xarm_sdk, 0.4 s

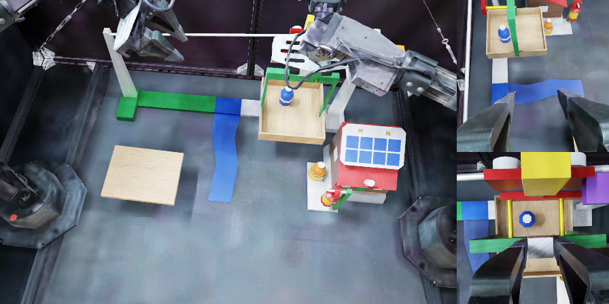R 259 -98 269, 50 -1 -87, -1 -100 0, 22. L 228 143 327, -2 -76 -65, -100 0 2, 40. Camera -230 25 838, 44 2 -90, 9 -100 2
right.set_servo_cartesian([259.0, -98.4, 268.7, 179.7, -29.8, -0.2])
right.set_gripper_position(291)
left.set_servo_cartesian([228.0, 143.1, 327.3, 178.3, -49.4, -88.9])
left.set_gripper_position(545)

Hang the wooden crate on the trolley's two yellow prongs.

right.set_servo_cartesian([278.6, -96.9, 267.3, 179.8, -30.4, -0.6])
right.set_gripper_position(0)
left.set_servo_cartesian([227.8, 143.1, 327.1, 178.2, -49.4, -88.8])
